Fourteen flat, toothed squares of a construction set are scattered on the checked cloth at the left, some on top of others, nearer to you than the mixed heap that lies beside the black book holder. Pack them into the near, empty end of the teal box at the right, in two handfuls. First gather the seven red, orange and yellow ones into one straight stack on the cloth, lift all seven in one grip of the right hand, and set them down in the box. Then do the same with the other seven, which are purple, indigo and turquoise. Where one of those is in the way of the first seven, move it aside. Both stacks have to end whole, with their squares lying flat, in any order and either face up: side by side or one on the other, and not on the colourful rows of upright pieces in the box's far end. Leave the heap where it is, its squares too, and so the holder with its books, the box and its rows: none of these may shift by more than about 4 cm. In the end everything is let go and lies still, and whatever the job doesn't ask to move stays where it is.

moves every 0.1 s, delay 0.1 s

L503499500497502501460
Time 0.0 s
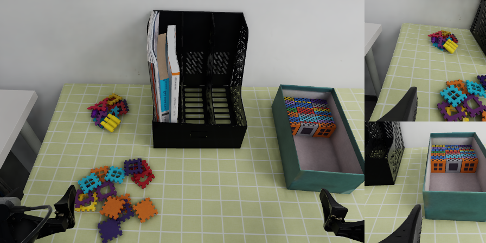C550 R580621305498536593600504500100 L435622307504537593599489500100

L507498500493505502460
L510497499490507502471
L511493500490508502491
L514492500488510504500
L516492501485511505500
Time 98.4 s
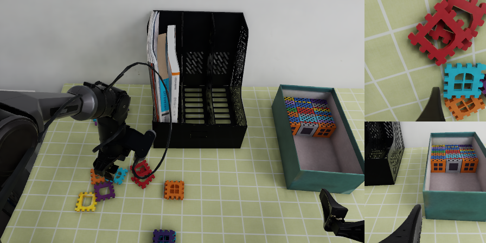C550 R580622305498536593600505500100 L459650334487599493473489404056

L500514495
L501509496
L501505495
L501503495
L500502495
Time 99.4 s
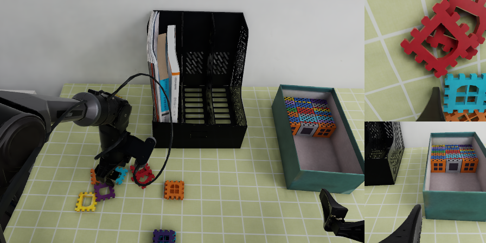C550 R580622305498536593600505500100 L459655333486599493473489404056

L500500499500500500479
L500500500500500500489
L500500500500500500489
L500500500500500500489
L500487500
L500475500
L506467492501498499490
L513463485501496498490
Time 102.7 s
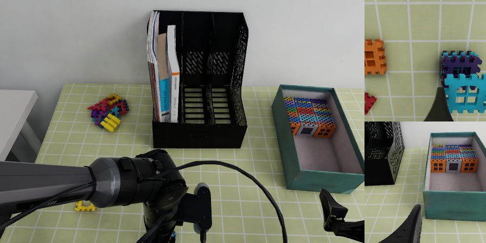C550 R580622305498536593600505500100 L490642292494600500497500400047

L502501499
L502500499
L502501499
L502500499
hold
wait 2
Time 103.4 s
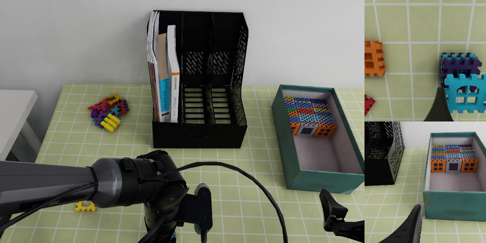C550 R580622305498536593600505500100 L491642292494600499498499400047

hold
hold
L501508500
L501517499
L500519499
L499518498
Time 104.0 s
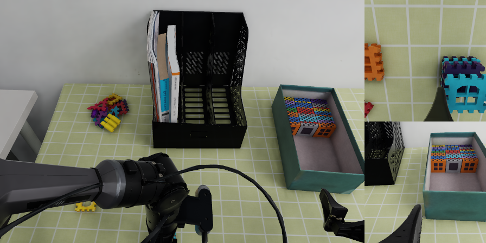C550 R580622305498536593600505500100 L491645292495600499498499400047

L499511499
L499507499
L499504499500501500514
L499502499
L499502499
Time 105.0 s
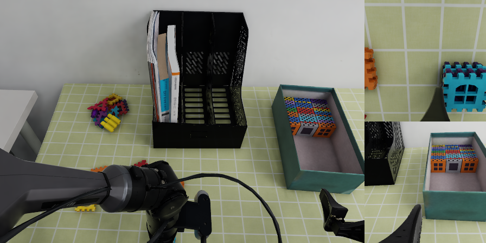C550 R580622305498536593600505500100 L491649292495600499498499400050

hold
L501488500500500500506
L501477500500500500506
L489473506
L476475512
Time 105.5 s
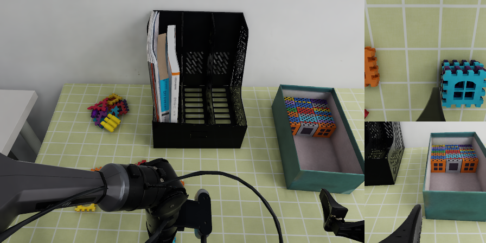C550 R580622305498536593600505500100 L491646292495600499497499400055

L465483517
L459489518500499501500
L457493517
L458494517499499501500
L458496517
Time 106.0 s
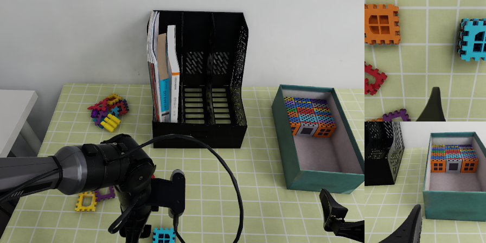C550 R580622305498536593600505500100 L478640299496600500498500400056

L458496517
L458497517499499501500
L458498517
L458499516
L459499515
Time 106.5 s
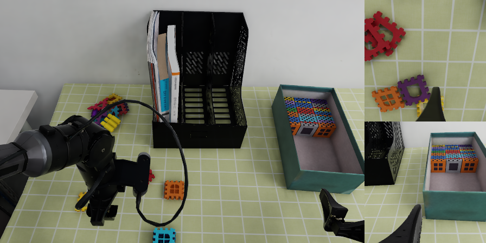C550 R580622305498536593600505500100 L462640308496600499499499400056

L471499509
L476499508499499500500
L477500507
L477500508
L481501507
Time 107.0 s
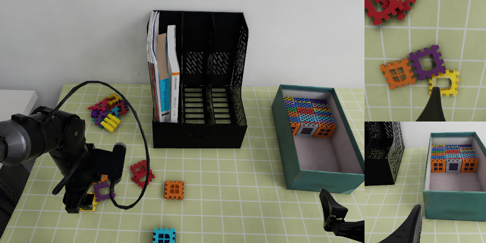C550 R580622305498536593600505500100 L450639313497600499500499400056

L485502506
L488502506
L490502506
L491501506
L494501505
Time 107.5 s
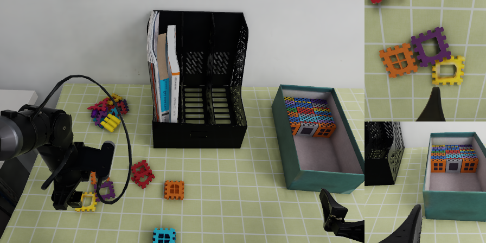C550 R580622305498536593600505500100 L444641314496600497500497400056

L497503505
L498505504
L499506503
L499505502
L498503500
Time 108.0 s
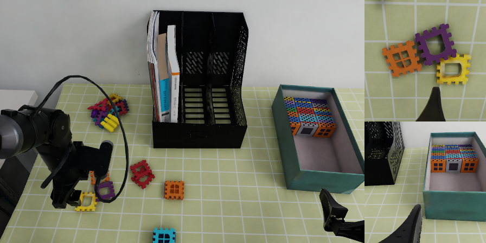C550 R580622305498536593600505500100 L444642315497600498499498400056

L498502500
L499502499
L499502499
L499501499
L499501500
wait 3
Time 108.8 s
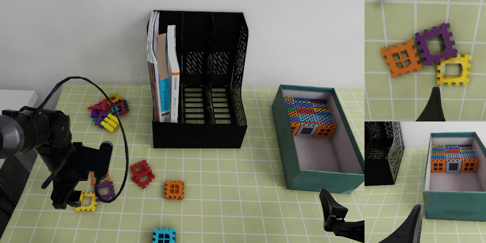C550 R580622305498536593600505500100 L443643315497600497500497400056

hold
L498515500
L497530501
L498528501
L499524501
L500521502
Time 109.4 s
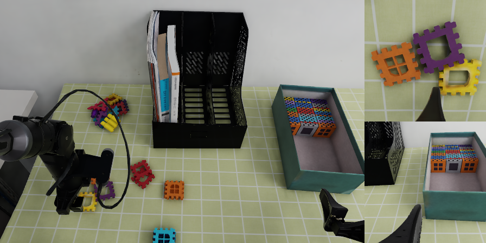C550 R580622305498536593600505500100 L443650315497600497501497400056

L500517501
L500512501
L500507501
L500504500
hold
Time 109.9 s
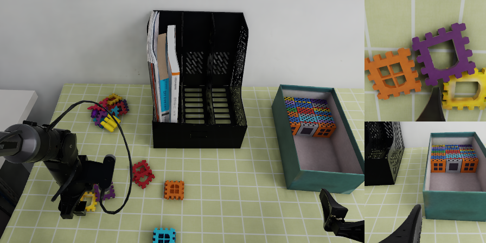C550 R580622305498536593600505500100 L443656315497600497501497400056

hold
hold
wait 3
L500500500500500500479
L500500500500500500479
L500500500500500500489
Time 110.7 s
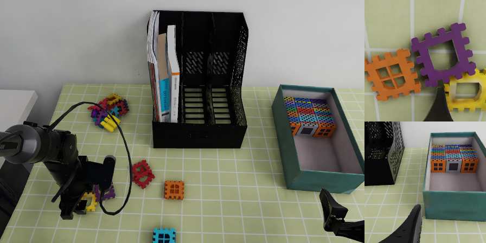C550 R580622305498536593600505500100 L442656315497600497500497400047

L500500500500500500489
L500500500500500500489
L494499496
L489498492
L488487491
L491476492
L505469497
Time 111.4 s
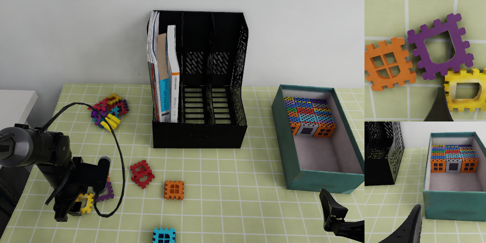C550 R580622305498536593600505500100 L440655314497600498501498400047

L517467501
L530472505
L537477506
L540483507500500500490
L541486507
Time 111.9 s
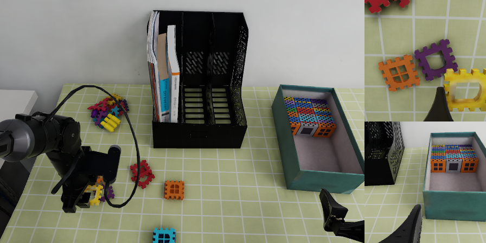C550 R580622305498536593600505500100 L449645315498600498500498400047

L542490507
L543492506499500501490
L543493506
L543494507
L543495507
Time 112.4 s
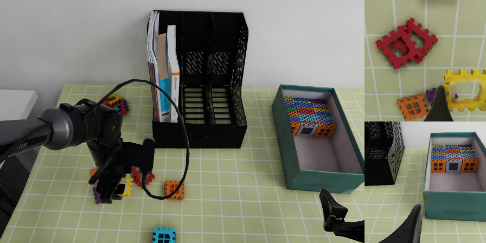C550 R580622305498536593600505500100 L465642318497600498498498400047

L543495507
L542496507
L539497506500500501490
L528497504
L523498503
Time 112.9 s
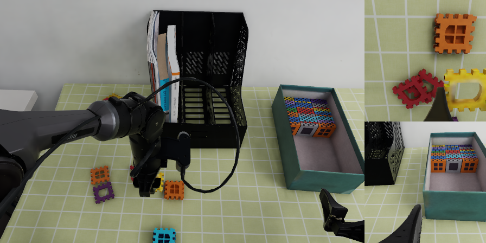C550 R580622305498536593600505500100 L483642321497600498498498400047

L520498503
L519498503
L516497502
L513497502
L509497501
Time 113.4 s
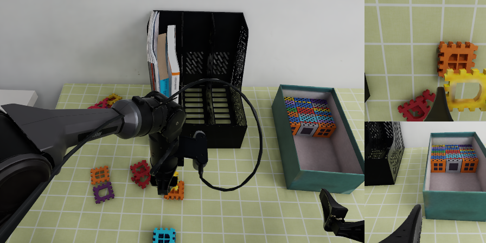C550 R580622305498536593600505500100 L492643323497600498498498400047

L507499501
L506501501
L506503501
L506504501501501501490
L506502502
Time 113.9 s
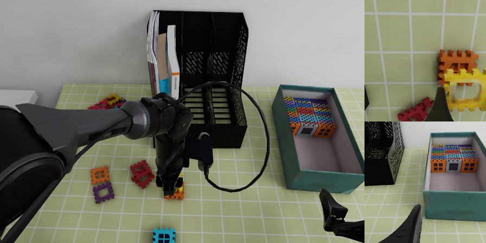C550 R580622305498536593600505500100 L494644323496600497499497400047

L505499502
L504497503
L504496503
L504496503
L503496503
L502497502
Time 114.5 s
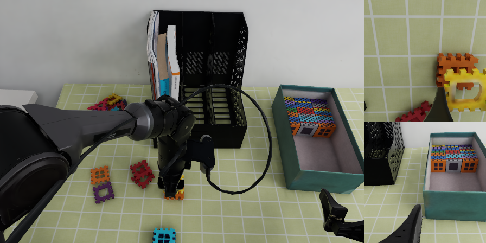C550 R580622305498536593600505500100 L495645322495600496498496400047

L501498502
L501498501
hold
hold
hold
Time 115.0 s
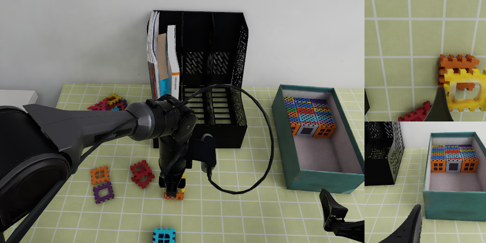C550 R580622305498536593600505500100 L495645323495600497498497400047

hold
L498508500
L497517501
L497520500
L496521499
L497516498
L497511499
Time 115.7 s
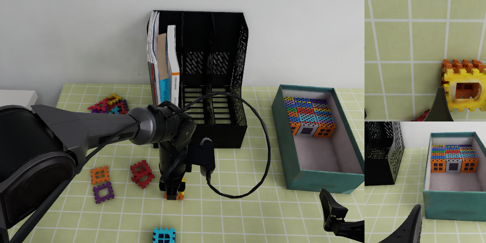C550 R580622305498536593600505500100 L495649323496600498498498400047

L497507499499501501514
L497506498
L497505498
L496505498499500501491
L496505498499500501491
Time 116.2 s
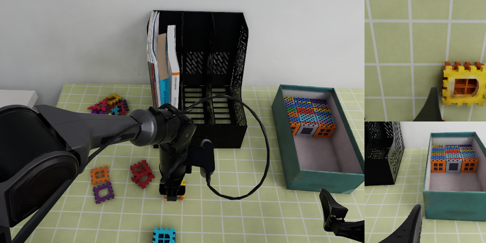C550 R580622305498536593600505500100 L495650323496600499498498400057

L497504498499500500495
L498503499
L499502499
hold
L500489501500500500506
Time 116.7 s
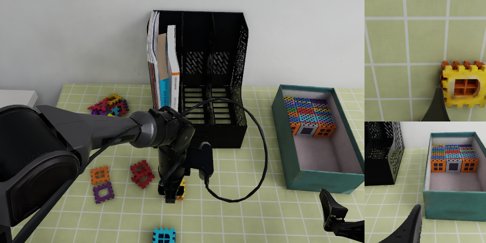C550 R580622305498536593600505500100 L495652322496600498497498400050

L500478501500500500506
L495474502500492500500
L489474503500484500500
L483480504500477499500
L480485505500474499500
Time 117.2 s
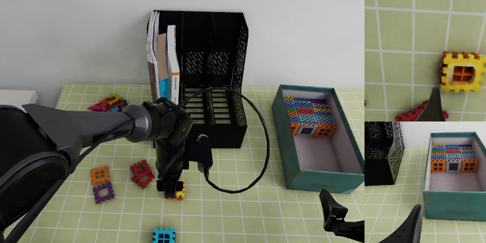C550 R580622305498536593600505500100 L493646323496600498506498400056

L478489504500474500500
L477491502499474500500
L477493502499474500500
L476493502499474500500
L477493502499474500500
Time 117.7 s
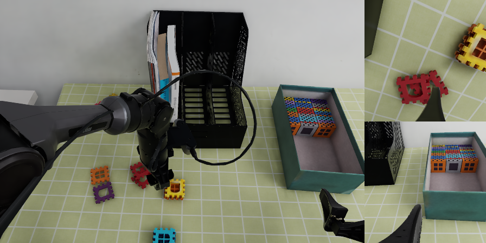C550 R580622305498536593600505500100 L485643326497600497540499408056

L477493502500474499500
L477494503500474499500
L478495503500474499500
L479495504500474499500
L479495504500474499500
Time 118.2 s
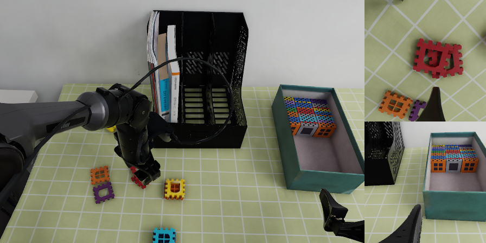C550 R580622305498536593600505500100 L475642327497600496569499427056

L479495504501474499500
L479495504501473499500
L479495505501473499500
L479496506501474499500
L479496506501474499500
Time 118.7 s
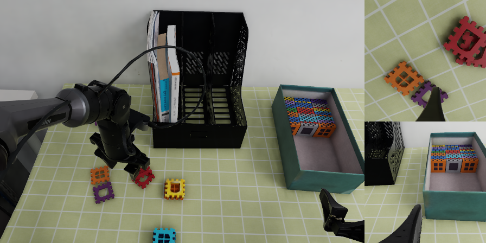C550 R580622305498536593600505500100 L466642329498600495590500456056

L479496505501474499500
L479496505502474499500
L479497506502474499500
L479498506502474499500
L480498506502475499500
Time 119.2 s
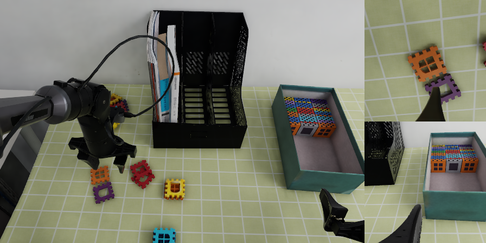C550 R580622305498536593600505500100 L457642331499600494599500489056

L487497505502482499500
L489497504502484499500
L489498504502486499500
L489498504501486499500
L491498504501487499500
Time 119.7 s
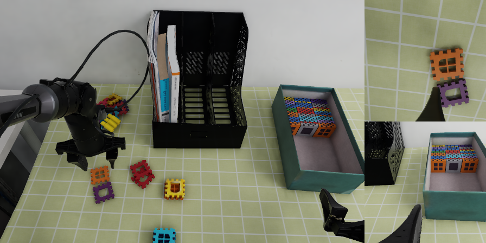C550 R580622305498536593600505500100 L452642333500600495599501511056

L494500503501490499500
L497503502501493499500
L498506502501494499500
L498506501501495499500
L499504501501496499500
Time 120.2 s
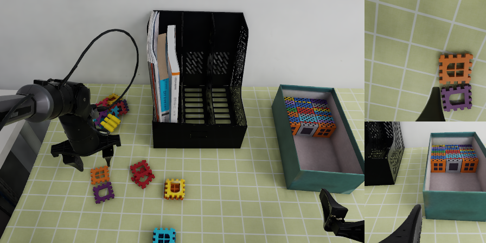C550 R580622305498536593600505500100 L449643333500600496598500522056

L500502501500497499500
hold
hold
hold
L502499501
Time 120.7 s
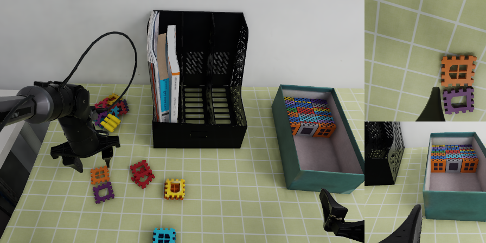C550 R580622305498536593600505500100 L448644333501600496597500523056

L502499501
hold
hold
hold
hold
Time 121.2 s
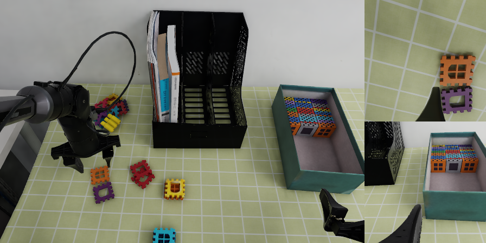C550 R580622305498536593600505500100 L449644333501600496597500525056

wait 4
L499515500499500502500
L499529501498500503500
L499533501
L499531499
L499521499
L500514499
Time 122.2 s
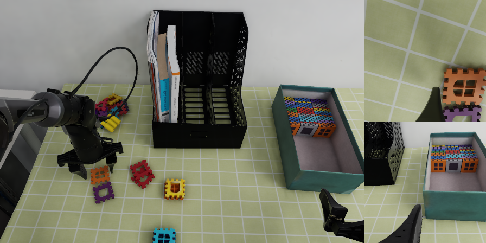C550 R580622305498536593600505500100 L448654334500600494596501528056

L500508498
L500505498
L499504498
L499503497
L499502497
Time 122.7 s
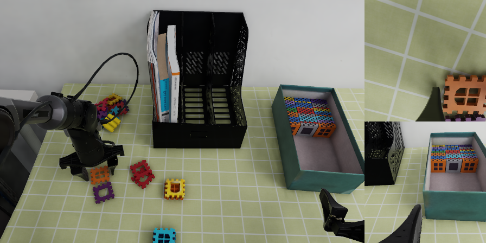C550 R580622305498536593600505500100 L449656334500600494596501528056

L499502497
L499502498
L499501498
L500501499500501500479
L500501499500501500479
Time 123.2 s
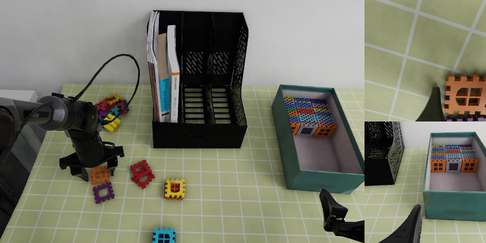C550 R580622305498536593600505500100 L449656334500600495596502527051

L499501498500501500489
L499501498499501500489
L499501498499500500489
L499488498
L500476498
L509466498500503500490
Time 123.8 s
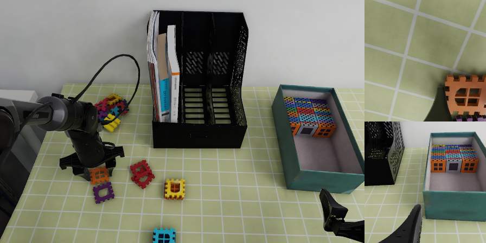C550 R580622305498536593600505500100 L448656334500600495596502527046

L518461499501505500490
L529466498501506500490
L536473495501506500490
L541479494501505499490
L543482494501505499490
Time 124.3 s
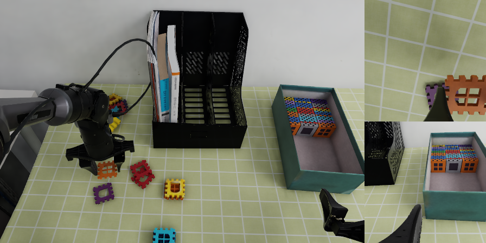C550 R580622305498536593600505500100 L458645331498600494598503518046

L544484495501505499490
L545486494501505499490
L545489493500505499490
L544492492500504499490
L544494492500504499490
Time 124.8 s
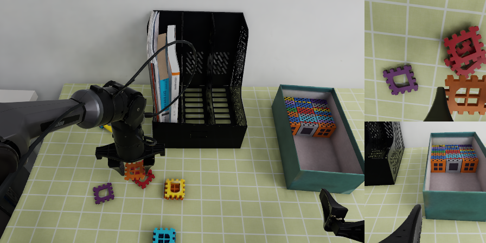C550 R580622305498536593600505500100 L475641328498600495600502508047

L542495492500504499490
L531495495
L526496496499501500490
L523496497499501500490
L522497497499501500490
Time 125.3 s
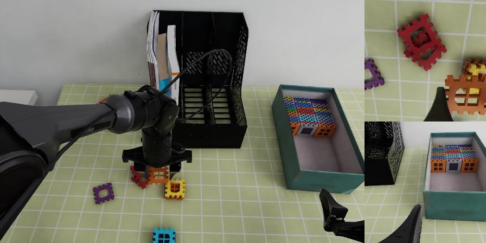C550 R580622305498536593600505500100 L489641325498600496600502501047

L520497496500501499490
L516496497
L512498498500500499490
L511500500
L510502500
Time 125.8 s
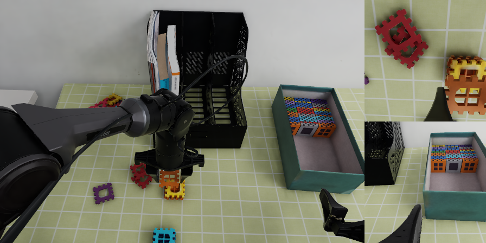C550 R580622305498536593600505500100 L494642324497600495600503498047

L510502501500500499490
L511502501
L509499502
L508497502
L507496503501499498490
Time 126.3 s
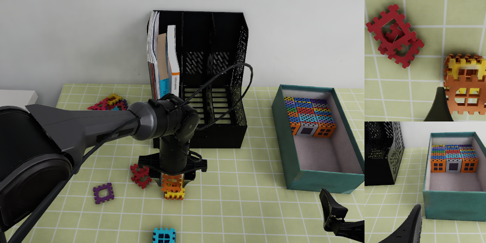C550 R580622305498536593600505500100 L495644323495600494600505497047

L507496503501499498490
L506496503501499498490
L506495503502499498490
L505496502
L504497502
L502498502
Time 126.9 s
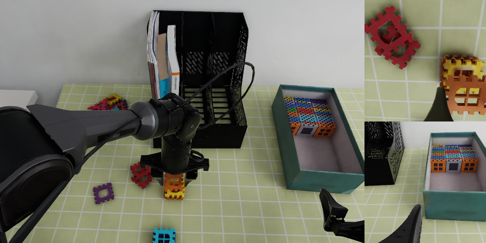C550 R580622305498536593600505500100 L497644323496600495600504497047

L501498501
hold
hold
L499508500500499499490
L498517499499498499490
L497521499
